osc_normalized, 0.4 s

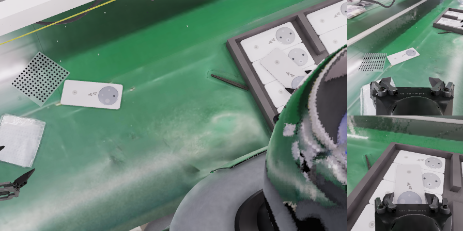R 281 -352 22, 70 22 -67, 29 -96 -1, 74. L 339 357 152, 40 -68 -61, -86 -51 0, 88. Camera 30 125 1012, 28 -13 -95, -41 -91 0

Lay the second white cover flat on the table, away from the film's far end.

[-0.056, -0.018, 0.105, 0.000, 0.000, 0.000, -0.74, 0.000, 0.000, 0.000, 0.000, 0.000, 0.000, -0.74]
